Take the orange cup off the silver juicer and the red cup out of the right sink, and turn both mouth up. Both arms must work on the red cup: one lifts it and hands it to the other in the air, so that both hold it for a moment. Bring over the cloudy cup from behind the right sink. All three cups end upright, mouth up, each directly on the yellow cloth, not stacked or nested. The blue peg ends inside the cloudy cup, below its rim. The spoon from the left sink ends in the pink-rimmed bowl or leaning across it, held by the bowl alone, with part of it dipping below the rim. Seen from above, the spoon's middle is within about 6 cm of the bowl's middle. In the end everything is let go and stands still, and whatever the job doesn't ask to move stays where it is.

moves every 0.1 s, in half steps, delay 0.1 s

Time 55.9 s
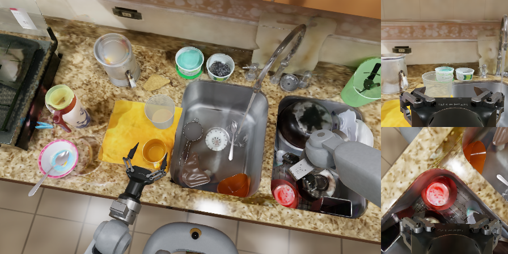C571 R596755291507600497440506580101e613608245 L471720310532514594595501468101e405708159

R513574452505464503500e497516521
R499564441501468508500e497516519
R494548446499474508500e496512515
R494530458497484505500e498508510
R497512480498494502500e499504506
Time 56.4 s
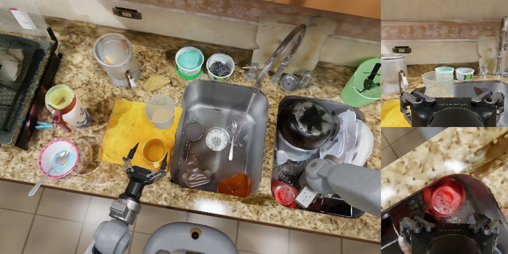C571 R596769281502600501421501562101e612611249 L471720310532514594595501468101e405708159

R497504494
hold
hold
hold
R500530500
R500560500
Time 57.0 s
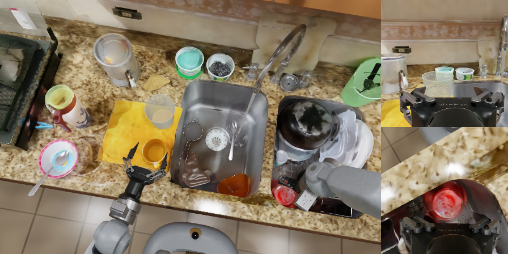C571 R596771280502600502421500561101e612614251 L471720310532514594595501468101e405708159

R500566498
R500562500
R500564502
R500554500
R500540500
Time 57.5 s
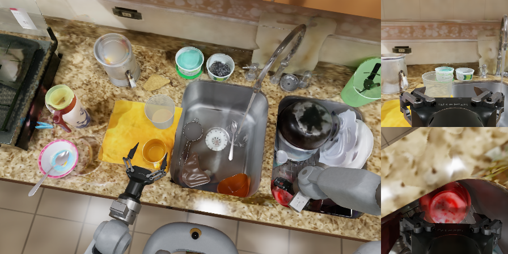C571 R596787280502600501421501561101e613625258 L471720310532514594595501468101e405708159

R498526502
R498518500
R498514502
R500512502
R498512502
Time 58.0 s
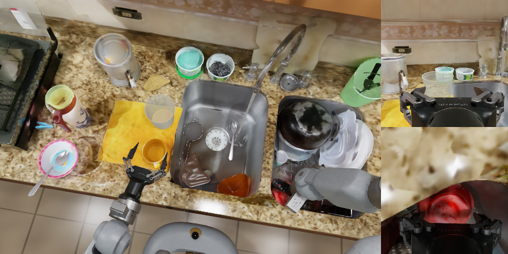C571 R597791280502600501421501561101e613630261 L471720310532514594595501468101e405708159

R498514502
R498508502500500500460
R500504502500500500460
R499500504500500500460
R500502502500500500460
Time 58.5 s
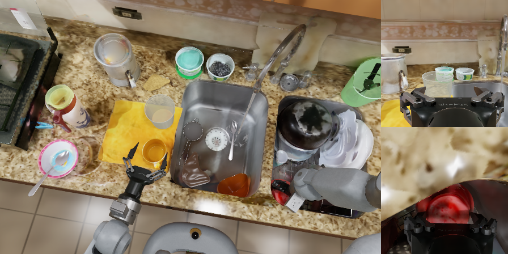C571 R596793280502600501421501561091e613632262 L471720310532514594595501468101e405708159

R500502500500500500460
R498500500500500500460
R498480500
R498462500
R501420508
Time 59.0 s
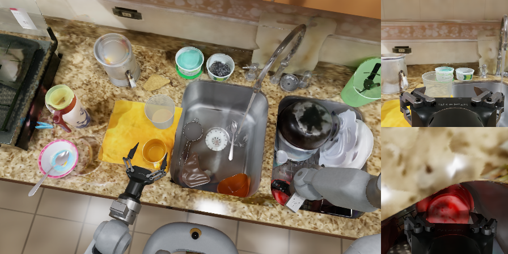C571 R596787280501600501421501561091e612625258 L471720310532514594595501468101e405708159

R503392510
R502378516
R502378514
R502378514
R502378516
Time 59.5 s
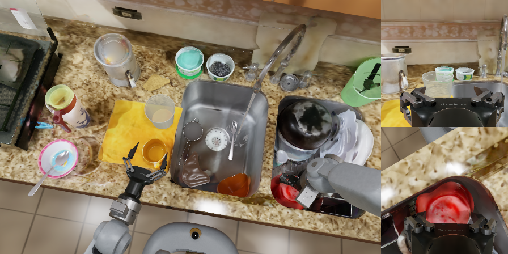C571 R596758282501600500421501561091e610605243 L471720310532514594595501468101e405708159

R504378516
R504378516
R504378516
R504378516
R506426513
